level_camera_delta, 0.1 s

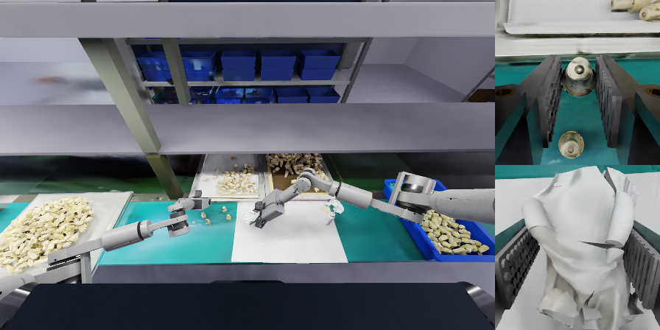R 28 734 356, -49 87 5, 11 0 99, 50. L -216 738 447, 2 83 56, 100 -1 -2, 21. Base. Camera 818, 0 73 69, 100 0 0

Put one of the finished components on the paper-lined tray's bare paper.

R504495488500498499496 L499500531500500500496 B500500500
